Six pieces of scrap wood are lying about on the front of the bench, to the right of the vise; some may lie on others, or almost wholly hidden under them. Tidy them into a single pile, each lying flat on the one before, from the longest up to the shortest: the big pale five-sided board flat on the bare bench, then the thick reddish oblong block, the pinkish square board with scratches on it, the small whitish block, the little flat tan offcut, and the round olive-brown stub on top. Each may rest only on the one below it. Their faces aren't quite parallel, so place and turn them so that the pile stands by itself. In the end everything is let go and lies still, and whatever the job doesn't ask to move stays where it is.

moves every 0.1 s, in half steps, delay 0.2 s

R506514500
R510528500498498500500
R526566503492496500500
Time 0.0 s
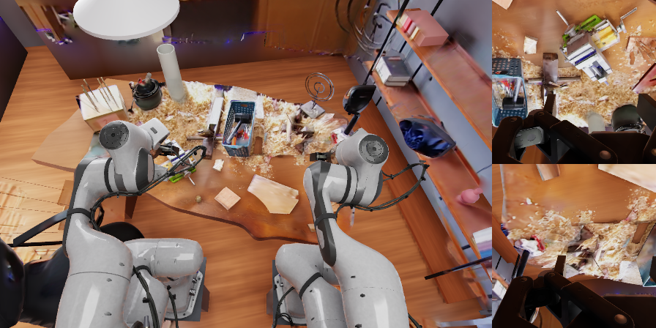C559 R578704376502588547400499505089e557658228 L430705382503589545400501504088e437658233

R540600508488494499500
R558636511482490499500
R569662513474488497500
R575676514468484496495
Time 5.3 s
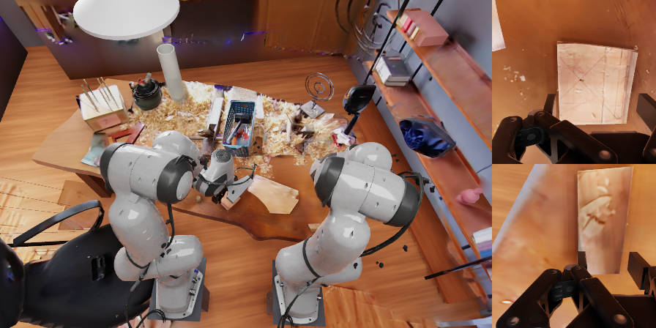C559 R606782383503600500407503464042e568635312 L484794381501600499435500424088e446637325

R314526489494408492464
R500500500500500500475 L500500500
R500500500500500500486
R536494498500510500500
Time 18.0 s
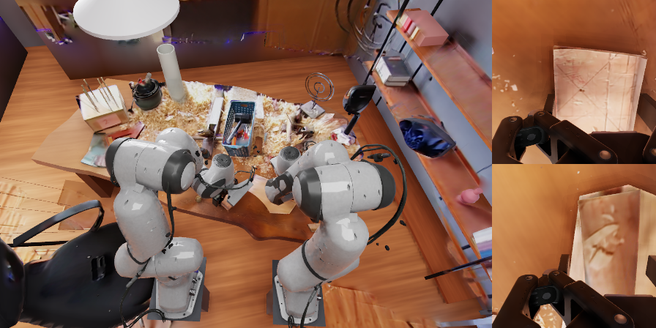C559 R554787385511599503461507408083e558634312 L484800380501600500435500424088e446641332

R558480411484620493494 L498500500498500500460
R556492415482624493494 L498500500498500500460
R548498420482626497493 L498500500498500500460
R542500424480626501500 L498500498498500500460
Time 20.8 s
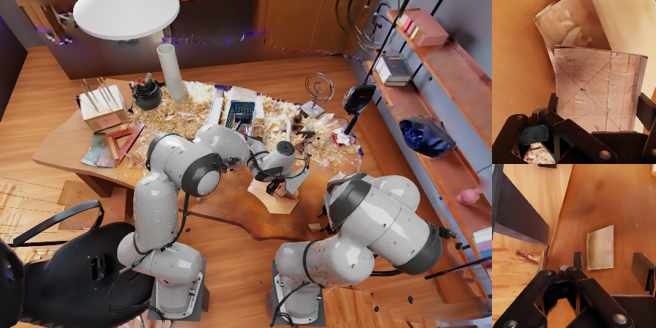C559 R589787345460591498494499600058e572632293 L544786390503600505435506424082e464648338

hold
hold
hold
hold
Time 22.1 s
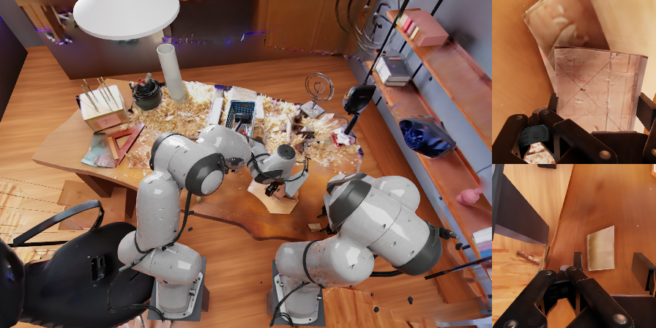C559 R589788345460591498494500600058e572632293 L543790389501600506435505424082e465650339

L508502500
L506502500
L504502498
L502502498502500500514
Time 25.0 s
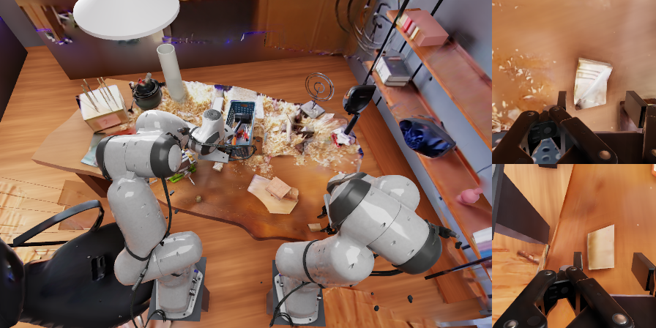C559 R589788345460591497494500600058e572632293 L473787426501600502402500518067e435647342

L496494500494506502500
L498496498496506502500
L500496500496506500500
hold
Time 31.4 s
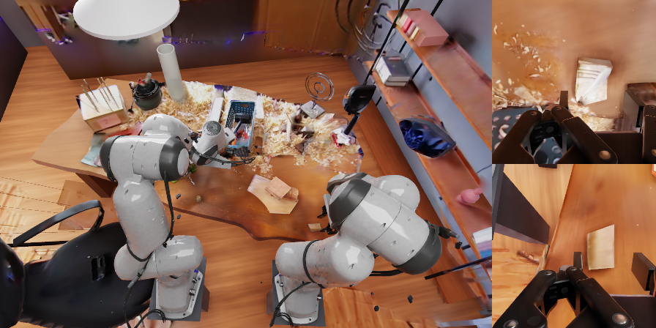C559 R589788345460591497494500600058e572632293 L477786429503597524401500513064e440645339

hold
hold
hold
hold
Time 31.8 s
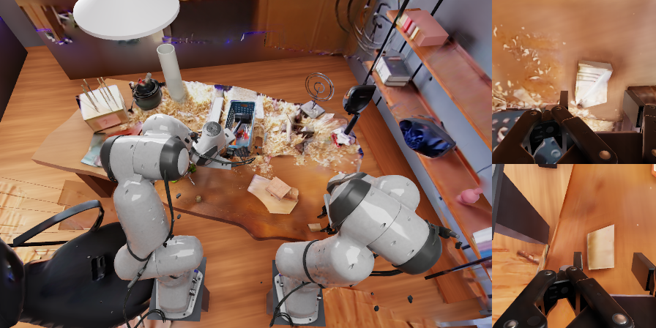C559 R589788345460591497494500600058e572632293 L477786429504597524401501512064e440645340

hold
L500514508500498502500
L501528516
L501552522500496502500
L505574528
L505562526
L507544524
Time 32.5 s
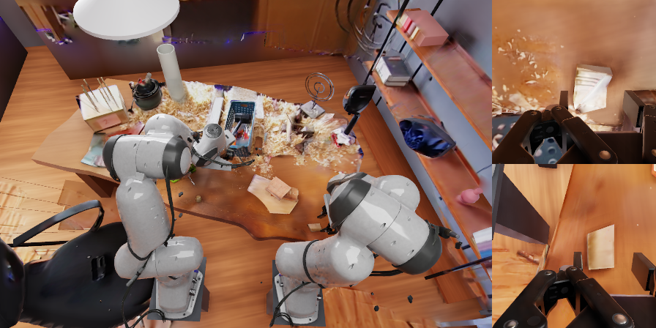C559 R589788345460591497494500600058e572632293 L476791429502597524401499511064e442647342

L505522522
L503506520
L501498518
L501498516
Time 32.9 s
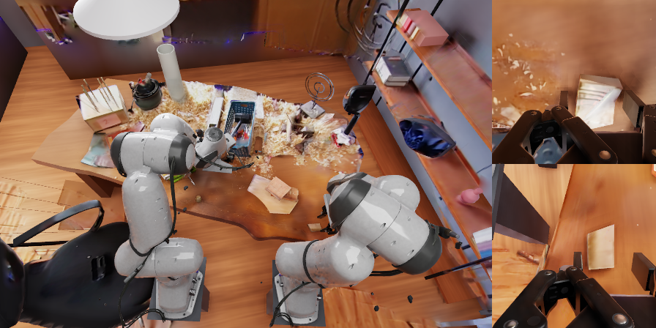C559 R589788345460591497494500600058e572632293 L476797430502597523401500510064e443651347

L501500512
L502502506
L500504502
L498504498
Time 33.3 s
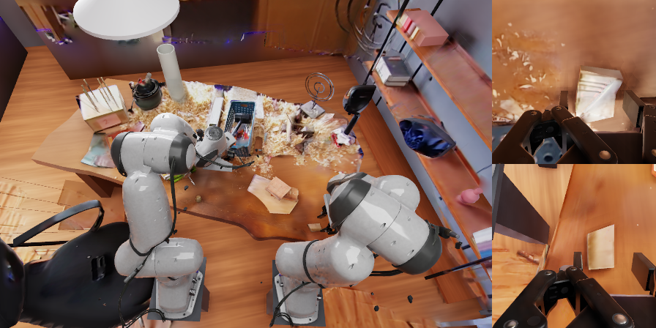C559 R589788345460591497494500600058e572632293 L477796432503597524401500510064e443651348

L498502498500498500460
L498500498500498502460
L498500498500498500460
L500498498500500500460
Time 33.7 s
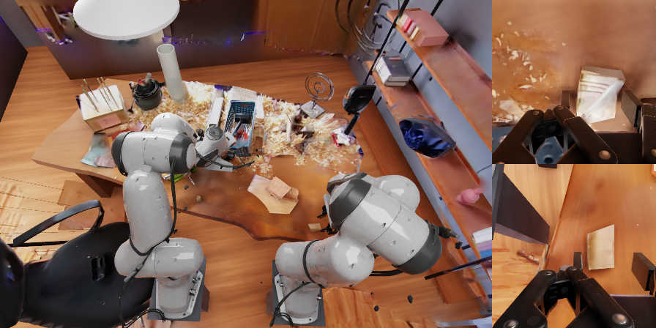C559 R589788345460591497494500600058e572632293 L477797432502597524400500510051e443652348

L498498498500500500460
L498498498500500500460
L498484494500500500460
L497470488
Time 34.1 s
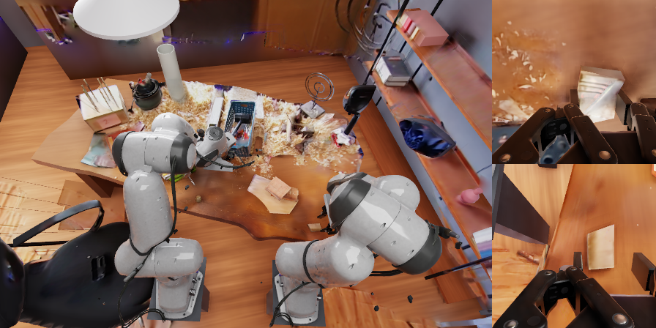C559 R589788345460591497494500600058e572632293 L477797432502597524400500510044e443651347

L502432466
L507398444
L528382413
L543378390
L580410376
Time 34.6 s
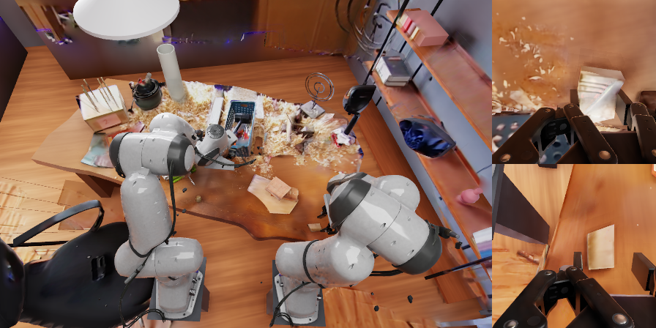C559 R589788345460591497494500600058e572632293 L480789430503597525400501508044e443647342

L608444371502504502490
L630476374
L644494381504500500490
L648500391506498498490
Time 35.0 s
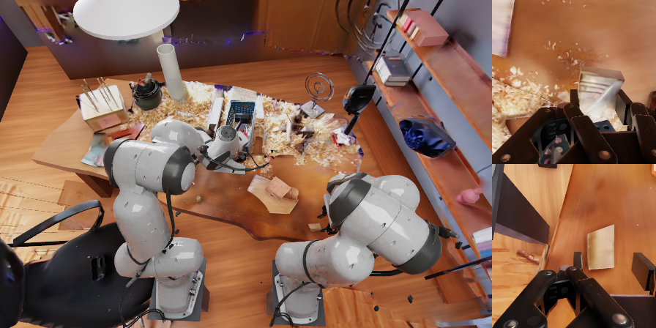C559 R589788345460591497494500600058e572632293 L497778415504597525401501510044e448640329

L649502401508498498490
L647502409508498498490
L648502417508498498490
L644504431506498498490
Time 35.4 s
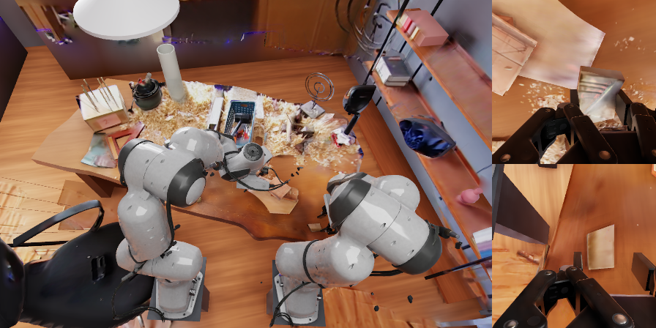C559 R589788345460591497494500600058e572632293 L521779398505596528401502511044e456639326

L637508439
L606512457502498498490
L579512472
L545512490
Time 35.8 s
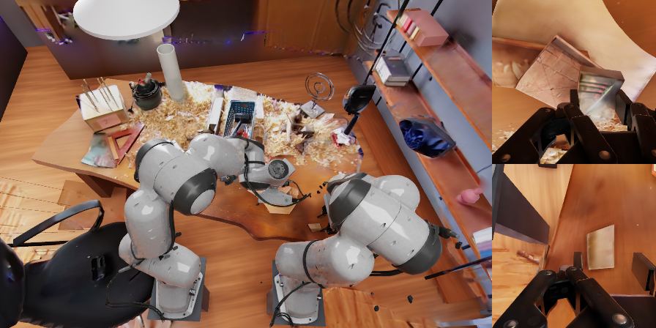C559 R589788345460591497494500600058e572632293 L541779386505595531401502510044e462641325

L522508501
L508506506
L504504506
L502502504
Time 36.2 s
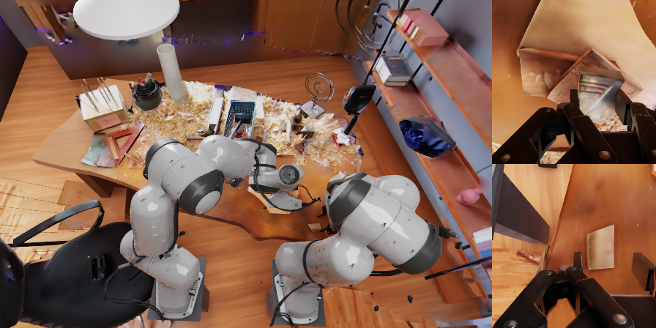C559 R589788345460591497494500600058e572632293 L546780385506595531401503510044e466642326

hold
hold
hold
hold
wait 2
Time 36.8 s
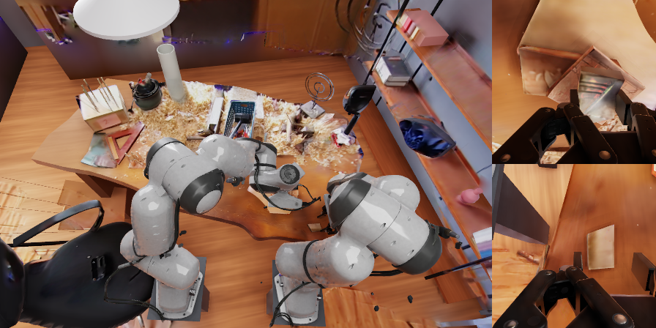C559 R589788345460591497494500600058e572632293 L547780385506595531401503510044e466643327

hold
L502510506502514500490
L504518510502528500490
R500512506 L505524512502540498490
R500524510 L505526512500546498490
R488546503500498500500 L504522508500536498490
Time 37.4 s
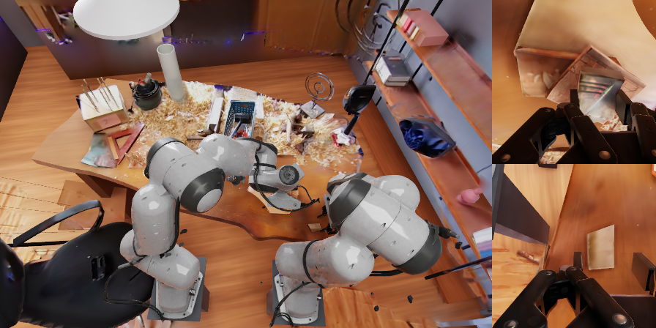C559 R589788345460591497494500600058e572632294 L547781386507594533402501518044e466643328

R480568493 L502516504498524498490
R491564490 L506508498498514496490
R503552486496496494500 L508502496498510496490
R512534493496498492500 L506500496498508496490
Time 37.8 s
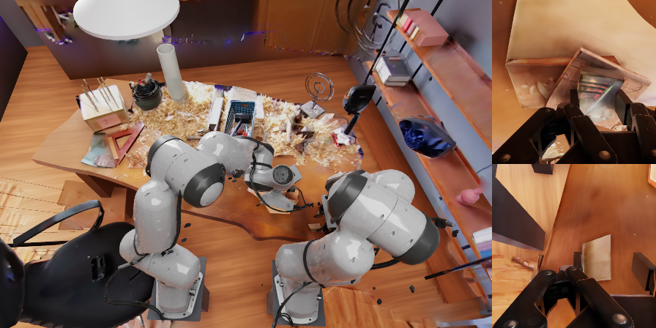C559 R585792345456590499494498600058e572633299 L546784388511594532405501530044e466645331

R516522501498498494500 L506500496498508496490
R516514507500500494500 L506500496498506496490
R514512509500500494500 L504500498498506498490
R512512507
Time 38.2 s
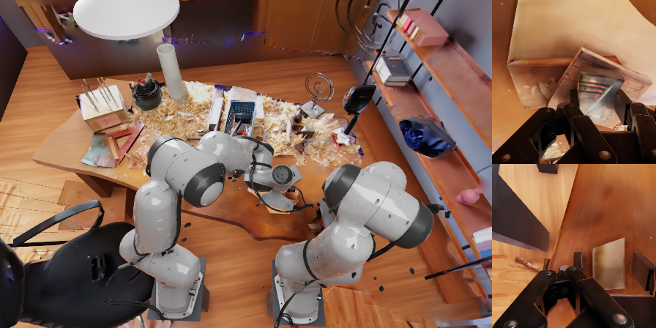C559 R585795344457590497493499600058e572633305 L547784387512594531405502531044e466645331

R508510502
R506508500 L500502496500502498524
R504504500 L500500496500500500524
R500502500500500500460 L498500496500500500524
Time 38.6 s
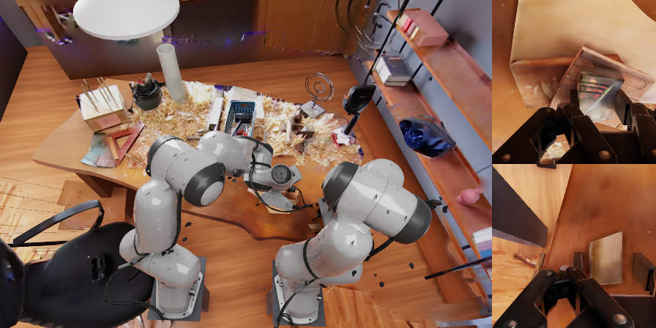C559 R586796344459591497493500600058e572634307 L547784388513594531406502533044e466645331

R498498500500500500460 L498498494500500500518
R498498500500500500460 L495484488500500500509
R498498500500500500460 L491468484
R498498500500500500467 L455450474498496502500
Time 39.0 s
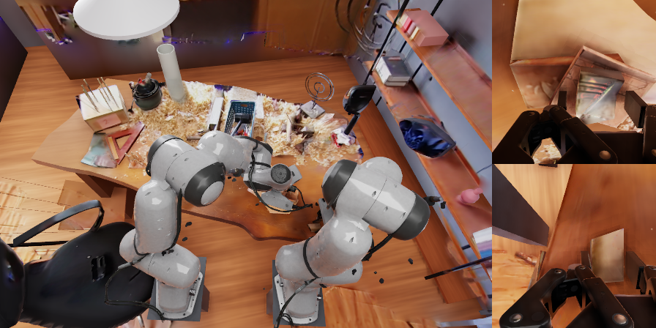C559 R586797344459591497493500600033e572634308 L547784388514594531406503534068e465645331

R498498500500500500468 L421434468498492502500
R498484496500500500468 L365440469494484506500
R500470494500500500468 L321456473492476508500
R502434500502498500490 L293476474488468509495
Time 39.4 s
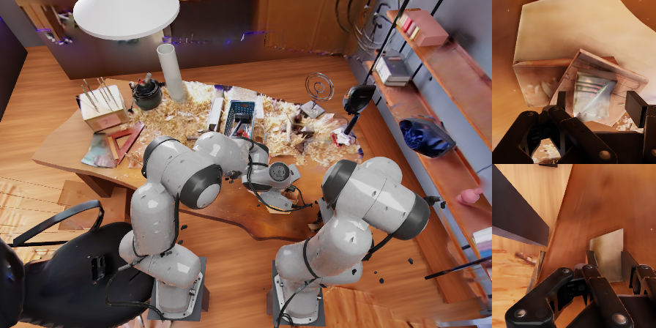C559 R586797344459591496492500600032e572634307 L542780385513595528405504531068e462641326

R502400506502496500490 L283490473486464509495
R481386529506492502490 L285496469484460507494
R461384550508488502490 L291498468482458507500
R428408577508480500490 L293498470482458505494
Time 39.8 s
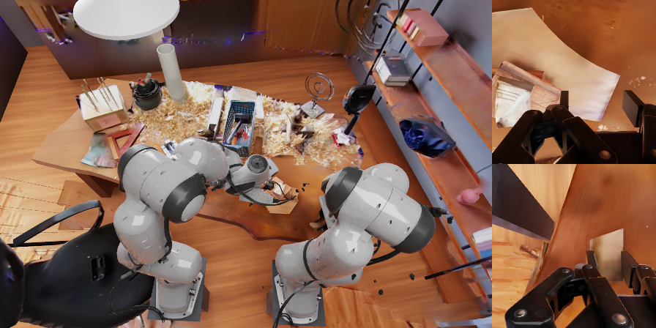C559 R588789346462592493487502599032e572633298 L513780384505598520401503514063e454635316

R405434591502470498490 L295500472480458505500
R387462605500460496490 L297500470480460505493
R376478616496456496490 L301500468480462503500
R374490624496456496490 L317500469482468501500
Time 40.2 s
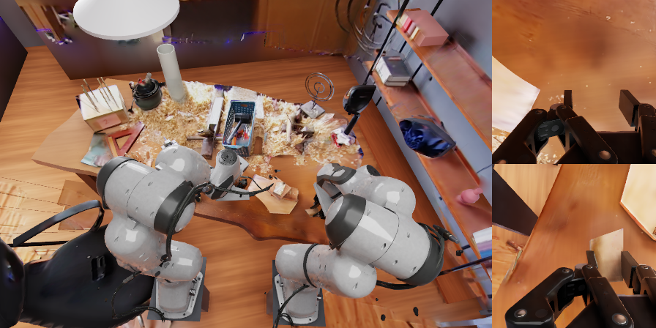C559 R577777360464593494473496596032e569632288 L483782383501599510400502491056e449633308

R378498628494456496490 L331500470484474499500
R390504621494464496490 L375498472488482499500
R400506613494470498490 L413496474490488500500
R428508585492482500490 L457492476494494500500
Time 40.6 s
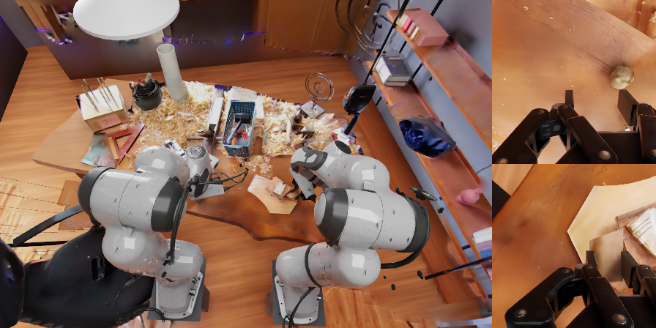C559 R557774379470595490451494587032e565632299 L456784381500600503403501476054e444632306

R451506562492490500490 L485490479
R476506533490496502490 L497488480
R491502514492500502490 L501488482
R500498502492502504490 L501488482
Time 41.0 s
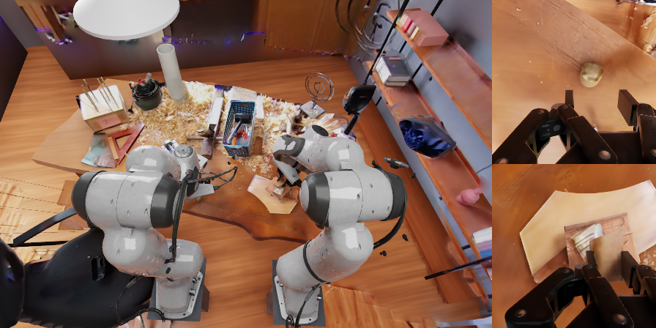C559 R547776390473595487443495582032e560634310 L451784381500600502404501474054e442632305

R500496498492504504490 L501488482
R500494496492502504490 L501488484
R500496496492502504490 L501490488
R504496496494504502490 L502494494
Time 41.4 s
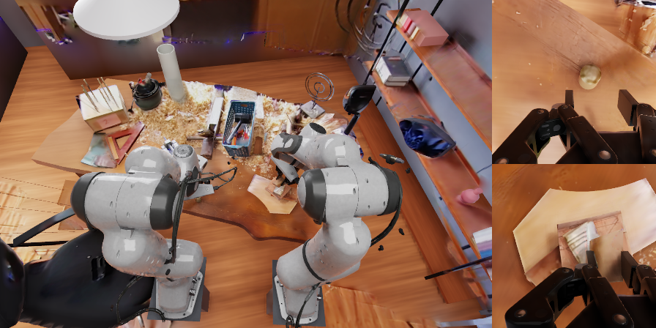C559 R546776391472595486443496582032e559634312 L451784379500600500404500473054e442632304

R506500498 L502498498
R506500498
L502504502
L500504502
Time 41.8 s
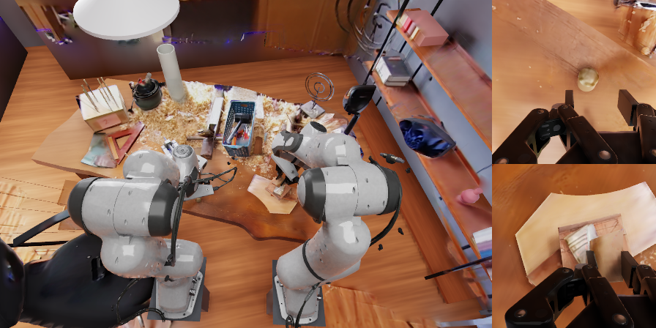C559 R547775391471594484444497583032e559634313 L451782378500600501404500474054e442631301

L500504502
L500504502
L500504502
L500504502
L500504502
L500504502
R496512502 L502512508
R494522506 L503522514
R494530500 L505544516500502500500
